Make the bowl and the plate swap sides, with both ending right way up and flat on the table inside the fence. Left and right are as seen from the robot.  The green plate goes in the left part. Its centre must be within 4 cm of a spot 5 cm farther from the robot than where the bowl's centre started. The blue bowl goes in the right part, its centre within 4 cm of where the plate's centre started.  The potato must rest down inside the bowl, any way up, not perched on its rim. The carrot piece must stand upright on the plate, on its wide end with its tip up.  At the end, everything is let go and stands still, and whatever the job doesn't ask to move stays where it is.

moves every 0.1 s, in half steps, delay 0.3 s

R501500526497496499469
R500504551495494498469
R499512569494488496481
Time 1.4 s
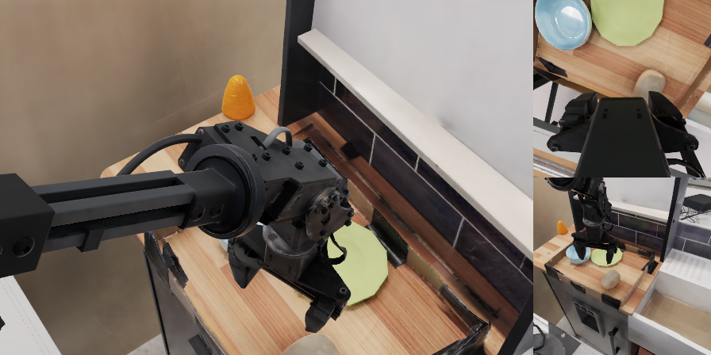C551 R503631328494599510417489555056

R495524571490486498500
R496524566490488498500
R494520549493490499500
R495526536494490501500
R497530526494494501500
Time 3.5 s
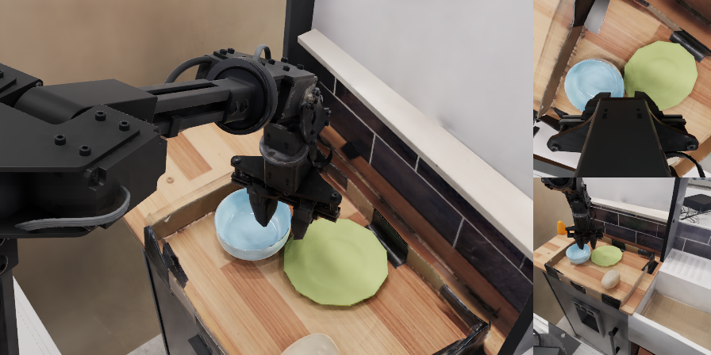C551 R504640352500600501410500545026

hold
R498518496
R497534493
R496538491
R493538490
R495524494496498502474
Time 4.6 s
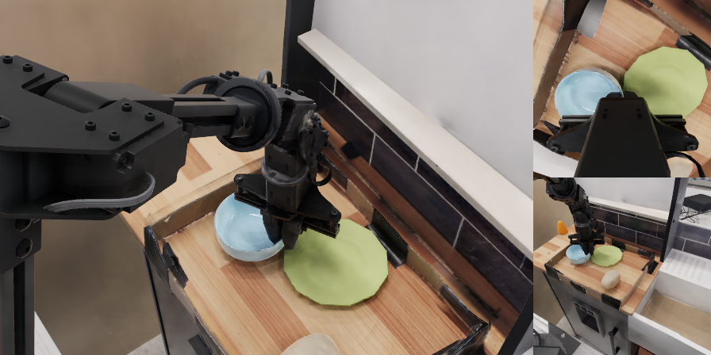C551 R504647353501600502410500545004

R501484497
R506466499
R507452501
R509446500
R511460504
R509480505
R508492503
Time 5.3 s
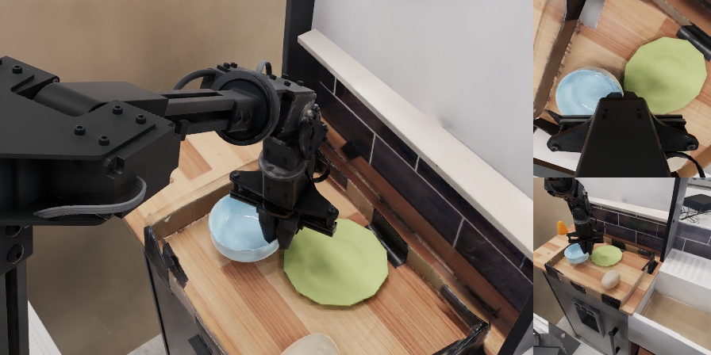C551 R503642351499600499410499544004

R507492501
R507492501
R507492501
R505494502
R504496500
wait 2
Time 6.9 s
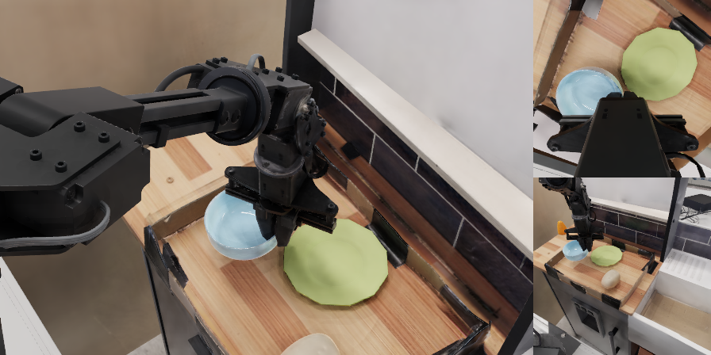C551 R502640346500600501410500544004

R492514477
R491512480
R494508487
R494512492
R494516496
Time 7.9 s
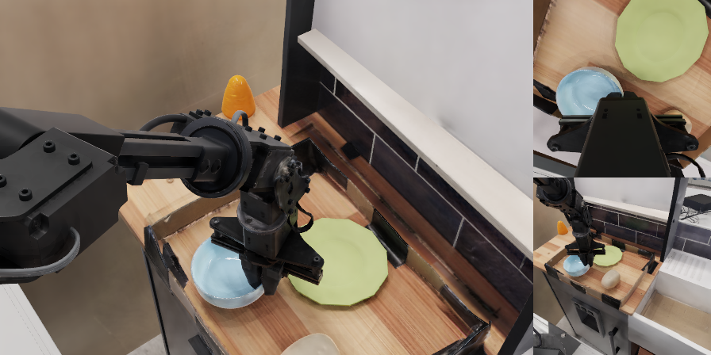C551 R500645339502600502410501544004

R494508496
R494508496
R495506498
R496506497
R497504499
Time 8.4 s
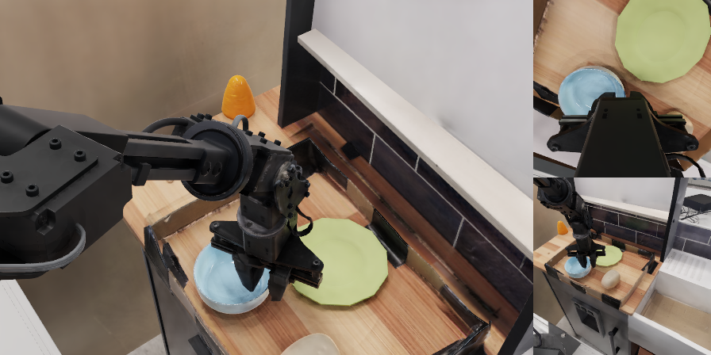C551 R499646339501600502410500543017

hold
hold
hold
R508472503500496500500
R514446507500494500500
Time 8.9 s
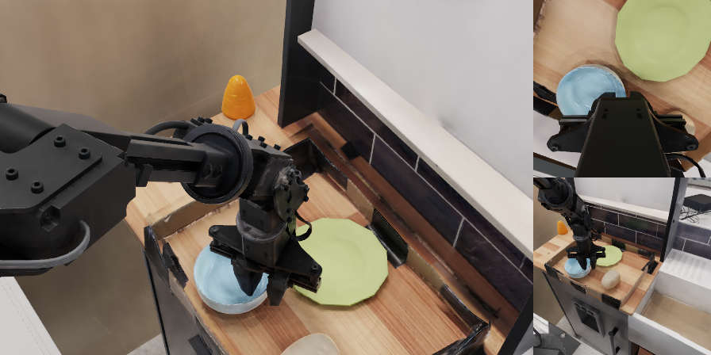C551 R499647339501600501410500543017

R526444514500482500528
R542446524505472497528
R552470526504470498516
R559488532504470498500
R541498521502484499500
R530514512500488500500
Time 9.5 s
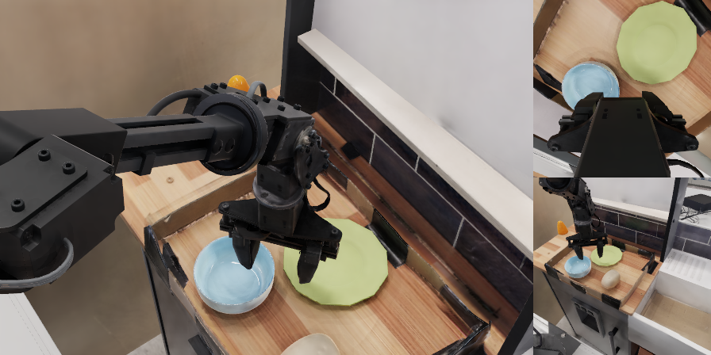C551 R505637342500600501403500524043

R527520516500482500500
R528522518500482500500
R520512510500492500500
R514512507502494499500
R514514507502490499500
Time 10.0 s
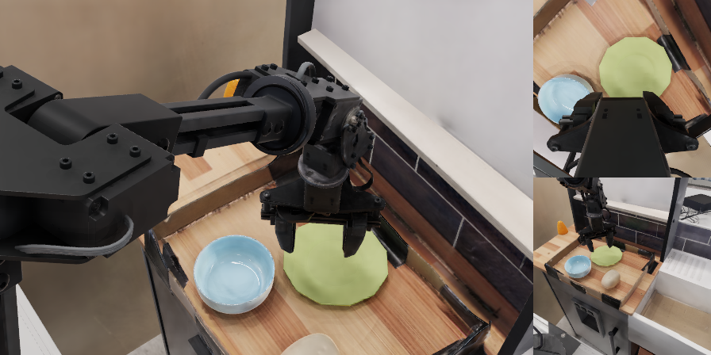C551 R512640346500600500400500505043

R511516504500490500500
R511512506502494499500
R511510506502494499500
R511510506502492499500
R511512504502494499500
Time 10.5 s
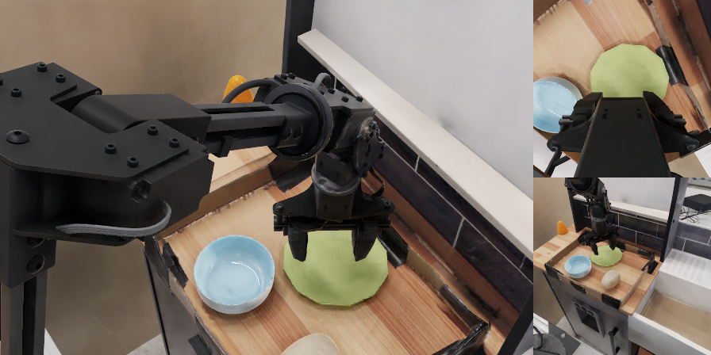C551 R514644347500600500400500497043

R508508503
R508502503
R506498504
R506496504
R505496502
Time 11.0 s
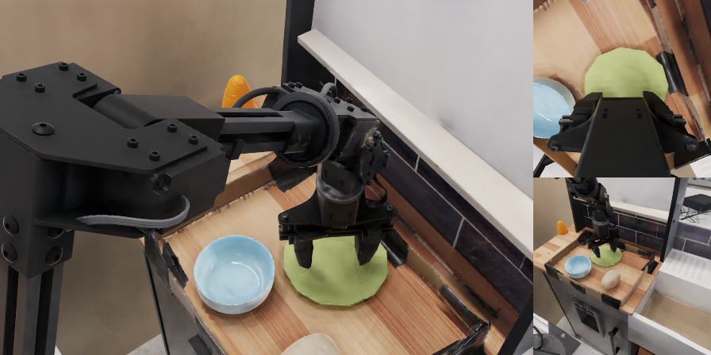C551 R515647347500600500400500492043

R505496502
R505498502
R504498503
hold
hold
hold
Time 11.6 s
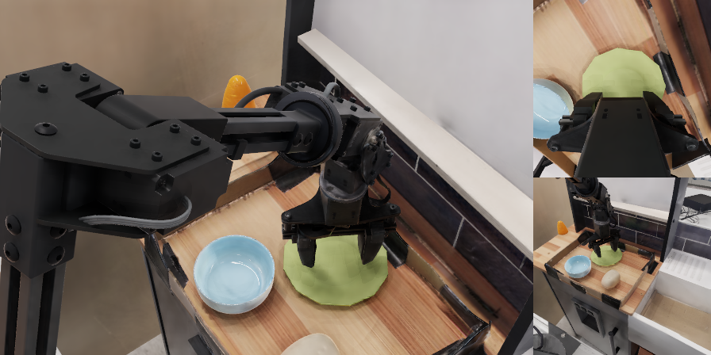C551 R516646348500600500400500493043

R497514495
R492528493
R492532493
R491534491
R493524499
R492510506
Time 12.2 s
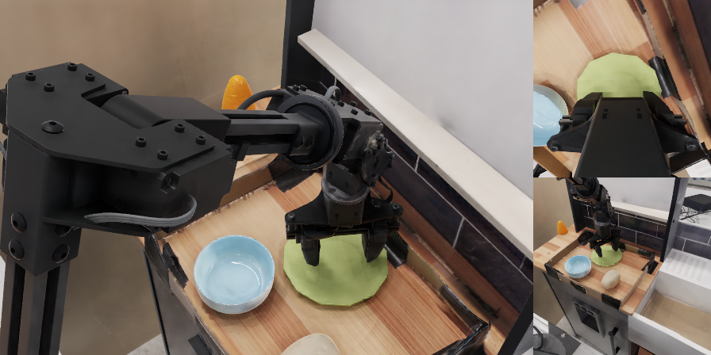C551 R516649348502600502400502493043

R480508518
R469510532
R460512538
R454512539497496504500
R459510535497494504500
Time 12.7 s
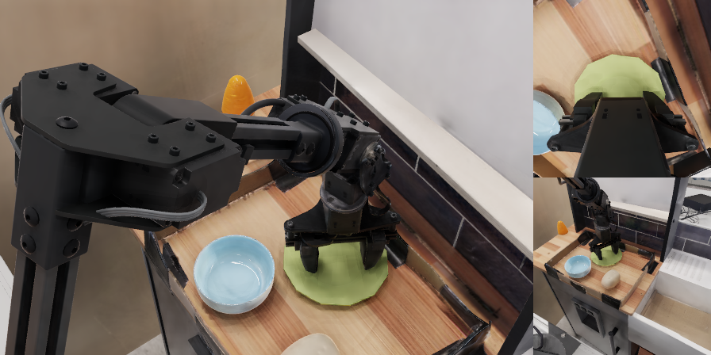C551 R516650350502600503400502494043

R468510522496494502500
R472510515
R472508515
R471510514495498503500
R470510512495496503500
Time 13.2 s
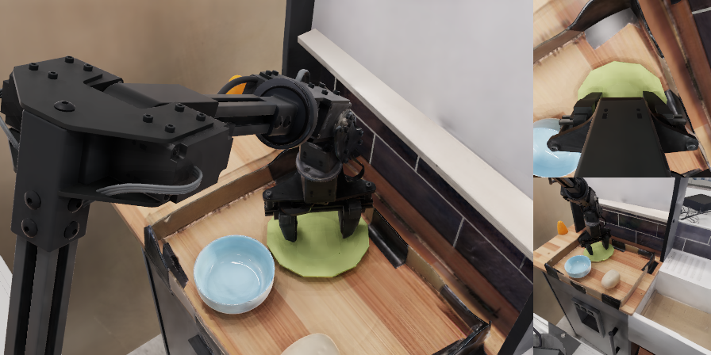C551 R511650358503600505400503494043

R472512511495496503500
R474510510
R474510510
R476512505
R481510502
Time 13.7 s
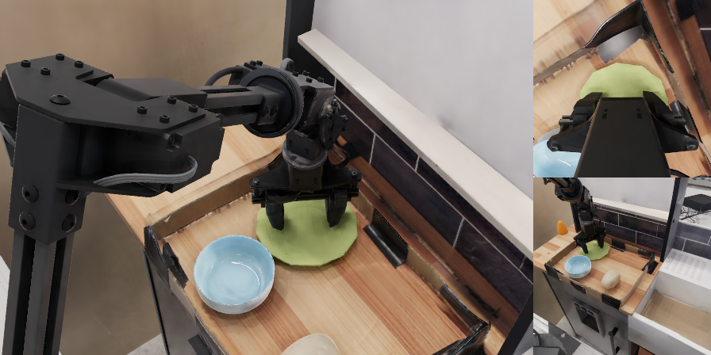C551 R508650361502600504400503494043

R484510499
R484510499
R486510498
R486510498
R486508498
R488506499
R492506497
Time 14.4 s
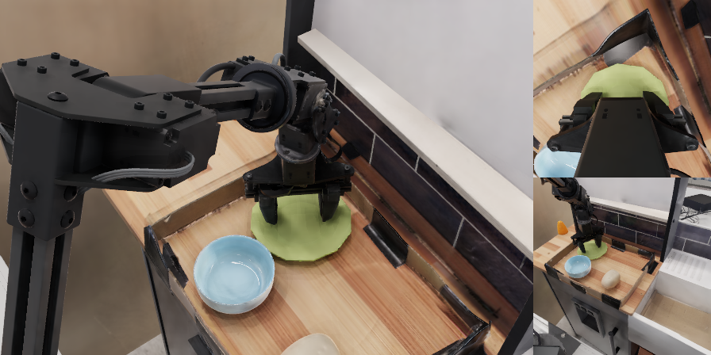C551 R507650362502600504400503494043

R492506497
R501474502
R510444507
R493424523502484499500
R481412540505472497500
R466428551507464497505
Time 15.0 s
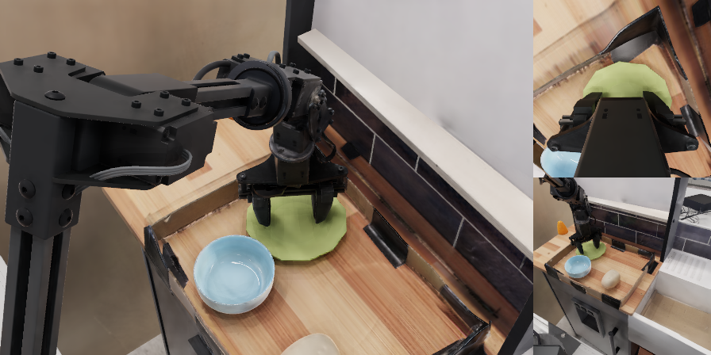C551 R504649361498600498400498492043

R458456557507464497505
R454476557505466497500
R455482561504466498500
R465490547502474499500
R467492548504474498500
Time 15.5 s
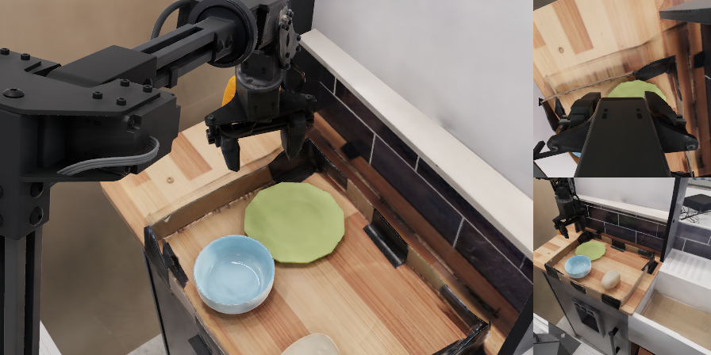C551 R496636372499600501406500467048

R464492556504470498500
R473492546502478499500
R488498550502480499500
R503500554504482498500
R510502544504488498500
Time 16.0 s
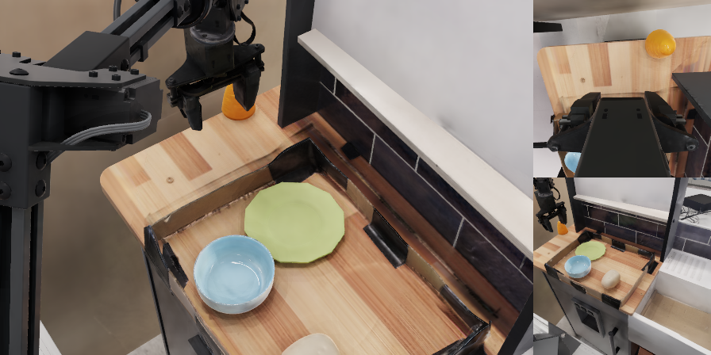C551 R486636384499600500416499446048

R519502531502494499500
R529502524
R533500522
R532498516
R530496512
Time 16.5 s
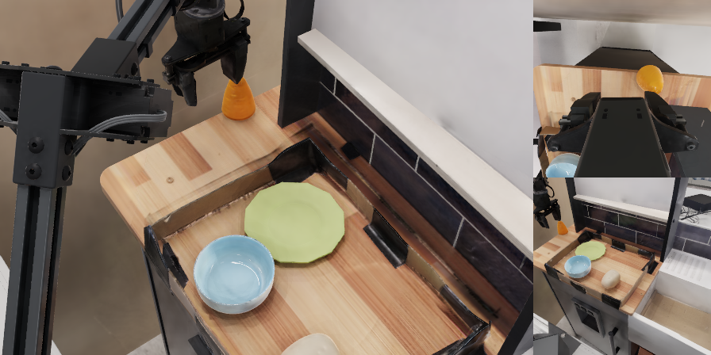C551 R485638394499600500422499437048

R531494510
R533494509
R532494507
R532494507
R528492507
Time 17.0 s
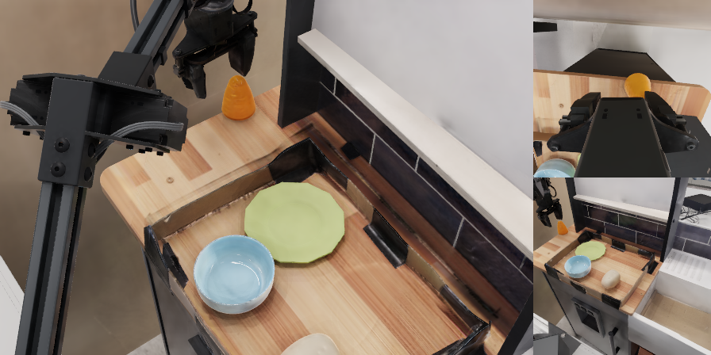C551 R488639397499600500423499436048

R523492502
R520490500
R520486500
R520488500
R520486500
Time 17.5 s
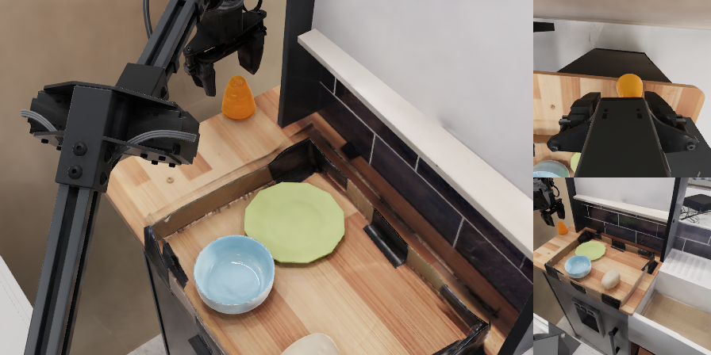C551 R489640399499600499423499436048

R516490497
R508492498
hold
hold
hold
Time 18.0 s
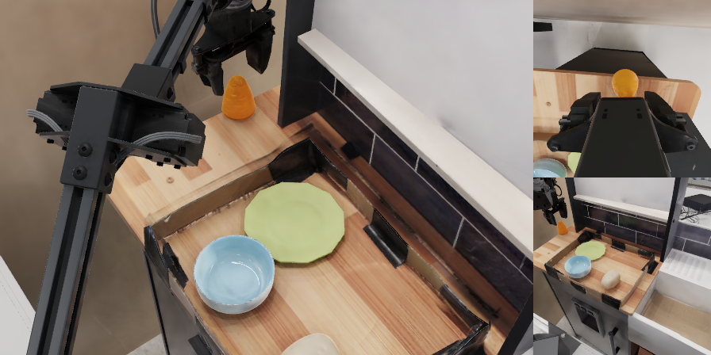C551 R492640398499600500422500437048

R494514505
R487528510
R487544506
R490556502
R491550500
R492544497
R491528500498500501471
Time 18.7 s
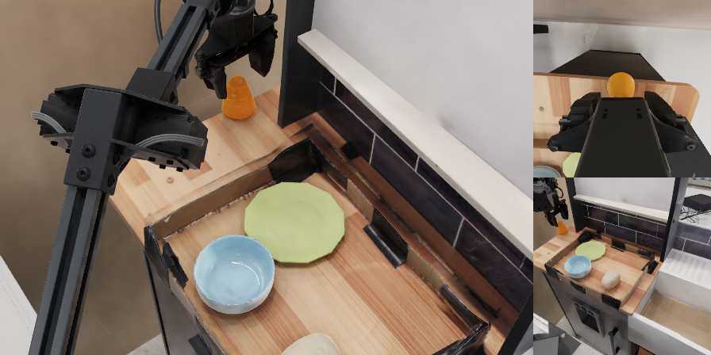C551 R492644400500600503422502437048

R493516499497500499471
R491508500497498499482
R491508500500498500490
R491508500500500500490
R491506500498500501490
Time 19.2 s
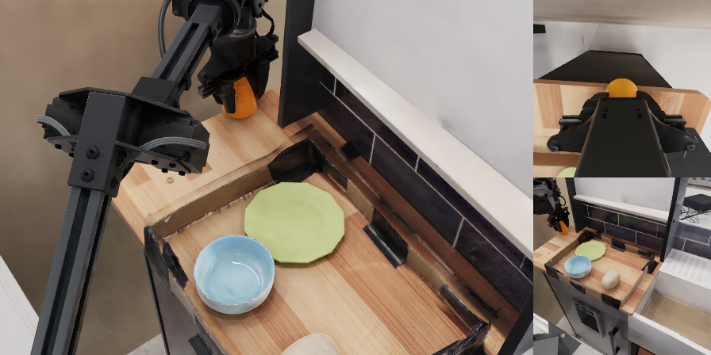C551 R492649400500600502422501438029

R497488499
R501466502
R503452501
R509438505
R508460503
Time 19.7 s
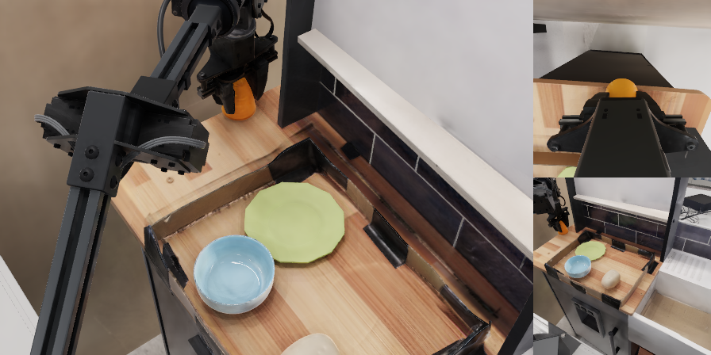C551 R492648399499600500422499437029

R508482503
R506494499
R504494500
R504494500
R503496501
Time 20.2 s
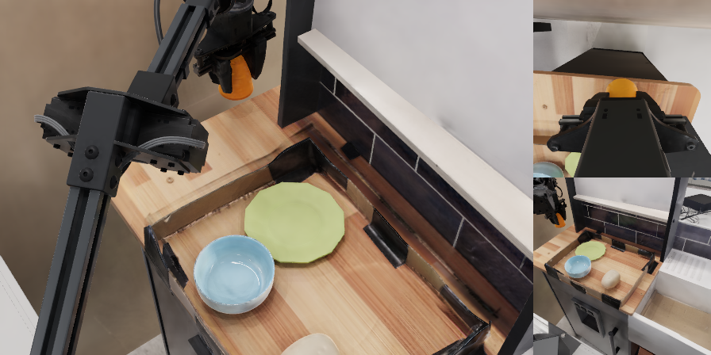C551 R492641399499600500422500437029

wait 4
R477490484
R454480468
R462468447499504498490
R476460439502506499490
R487468444502506499490
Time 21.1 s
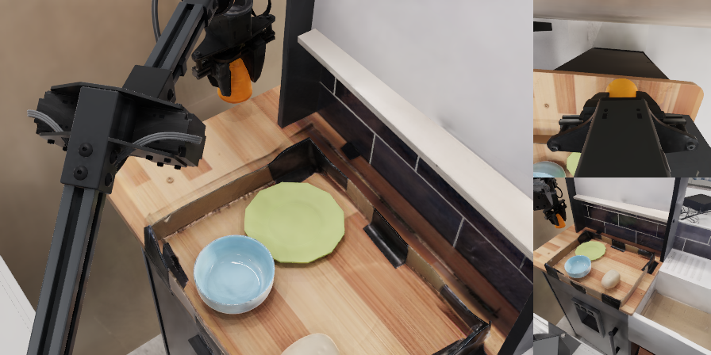C551 R490641396499600499421498438029

R512480446502518499490
R532490441501528497490
R535494446501526497490
R545496446502526499490
R551498443502528499490
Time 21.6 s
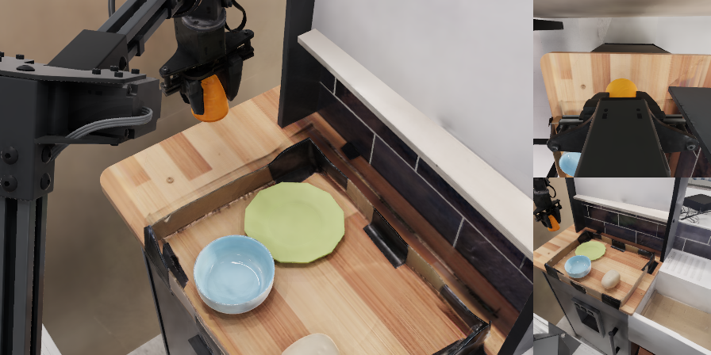C551 R487635383499600500416499447029

R551502443500530500490
R551508443500532500490
R551516443500534500490
R537516456500526500490
R527526468500520500490
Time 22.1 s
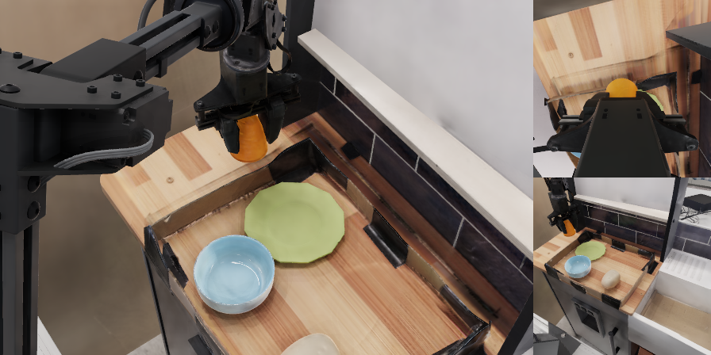C551 R498636370500600500405500467029

R518534476500518500490
R512536479500516500490
R511534482498512501490
R509530482498510501490
R508526485498510501490
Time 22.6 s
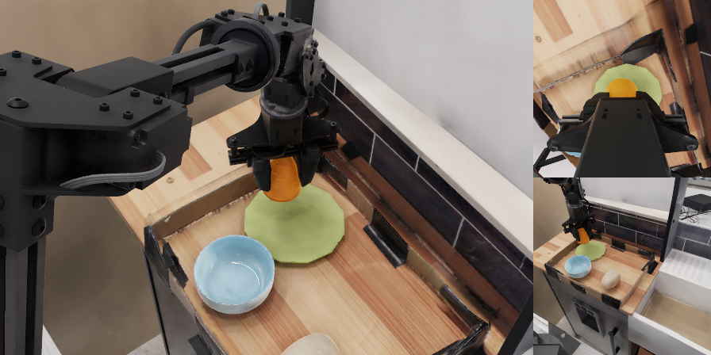C551 R504641364501600502401501484029

R505522487498508501490
R506520489498508501490
R503520492
R499522494
R497520495
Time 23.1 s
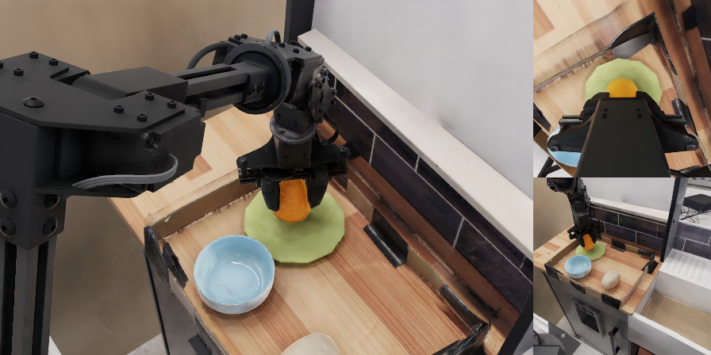C551 R506645362501600502400501490029

R499514494498502501515
R500510496498500501515
R498508496498500501510
R498508496
R498506496
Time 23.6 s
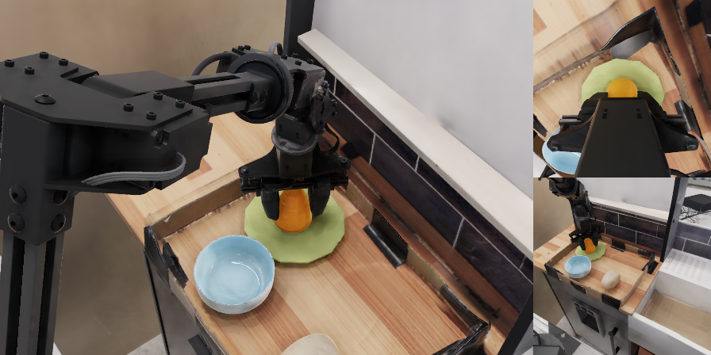C551 R506647361501600501400501491041

R498506496
R498506496
hold
hold
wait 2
R504470500
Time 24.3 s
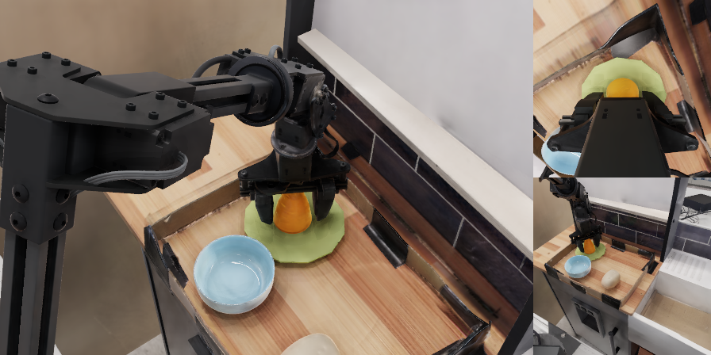C551 R506648361500600501400500491042

R507440501
R498428477502516499484
R490422454505530497484
R485450439504530498490
R486484442502524499500
R489498452502518499500
R495498471502510499500
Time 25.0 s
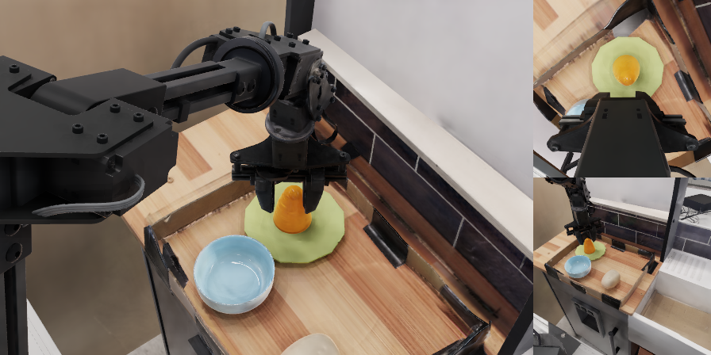C551 R503637353499600500400499507027

R497504479502510499500
R496510482502512499500
R496512482500510500500
R499508487500508500500
R499506489499508498500
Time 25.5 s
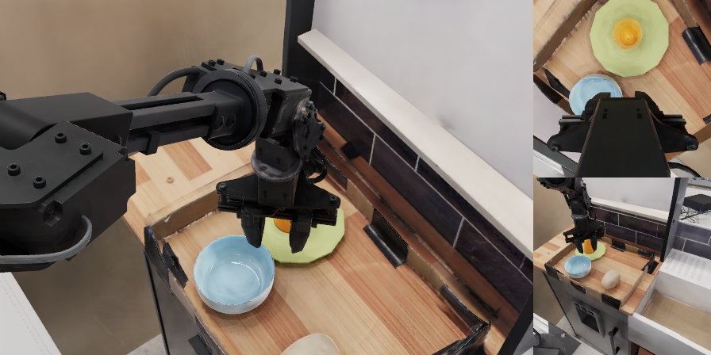C551 R501639345500600500402500518027

R499506489501508497500
R498508490502506499500
R498508490502506499500
R500504491
R502500495
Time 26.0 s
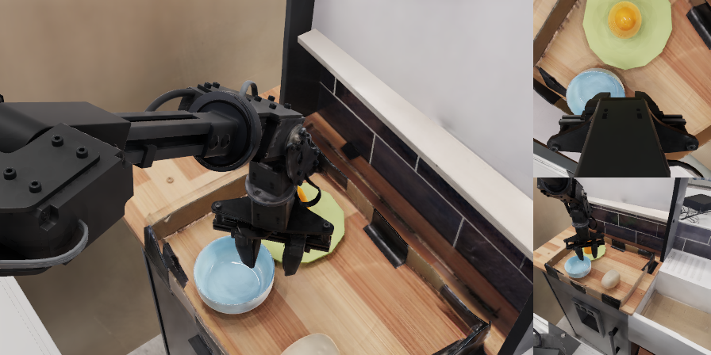C551 R500642342500600500403500524027

R502496499
R501496502
R503494501
R503496501
hold
hold
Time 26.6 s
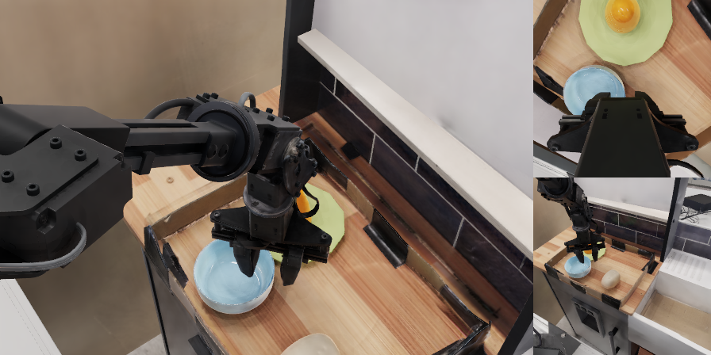C551 R500642341500600500404500526027

hold
R498504496500512500500
R497508495500526500500
R498518490498524501500
R496526491498518501500
R495534494498510501500
R492536497
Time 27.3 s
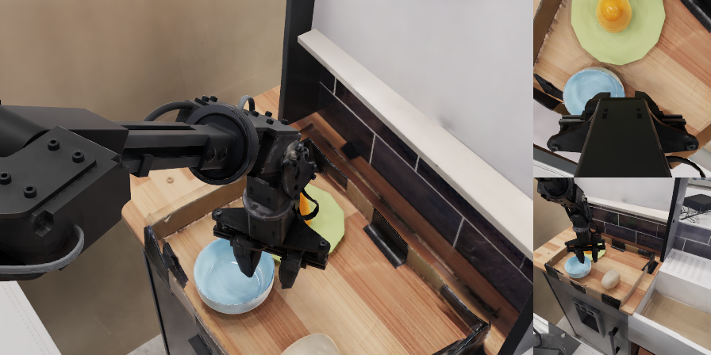C551 R500643341501600501408500539027

R492526497496500502473
R494512496497498504473
R495506498498498501486
R497506499498498501495
R495506498498498501495
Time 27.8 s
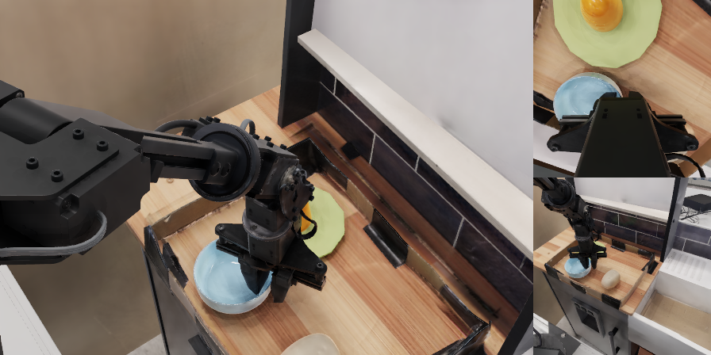C551 R500648340501600502410500544005

R495506498498498501495
R501486502
R505468502
R505456502
R505450502
R507462506
